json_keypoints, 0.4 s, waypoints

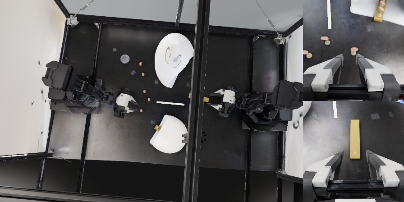R 38 -204 41, 12 81 -58, 99 -14 2, 43. L -40 177 48, -11 -77 -63, -99 14 0, 23. Camera -212 64 1488, 15 2 -99, 10 -100 -1
{"right": {"points": [22.7, -300.6, 110.5, 6.3, -199.5, 40.4, 68.8, -208.3, 41.5]}, "left": {"points": [-27.1, 269.1, 123.9, -61.4, 179.8, 48.2, -18.6, 173.9, 48.3]}}

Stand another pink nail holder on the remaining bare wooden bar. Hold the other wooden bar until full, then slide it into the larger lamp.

{"right": {"points": [24.4, -293.3, 83.6, 7.2, -193.5, 11.7, 70.6, -202.4, 12.8]}, "left": {"points": [-35.2, 243.0, 103.6, -72.3, 154.4, 28.4, -28.5, 147.5, 28.0]}}
